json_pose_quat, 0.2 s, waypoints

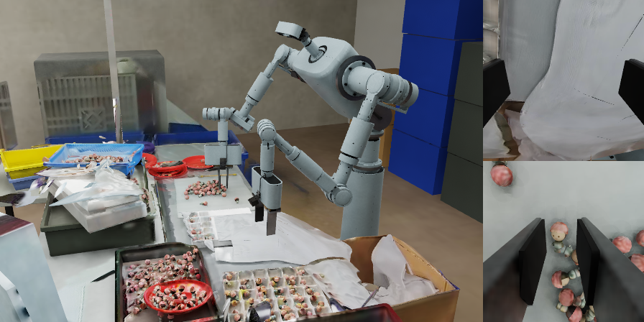R 426 -129 55, 7 20 -98, 95 -32 0, 24. L 456 407 134, 1 -1 -100, 1 -100 1, 88. Camera 999 1680 857, -32 -88 -34, -94 34 0
{"right": {"position": [0.426, -0.129, 0.055], "rotation": [0.062, -0.807, -0.581, -0.089], "gripper": 0.024}, "left": {"position": [0.456, 0.407, 0.134], "rotation": [0.006, 1.000, 0.005, 0.005], "gripper": 0.088}}

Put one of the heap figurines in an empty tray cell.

{"right": {"position": [0.428, -0.123, 0.020], "rotation": [0.062, -0.806, -0.582, -0.090]}, "left": {"position": [0.456, 0.408, 0.135], "rotation": [0.006, 1.000, 0.006, 0.006]}}
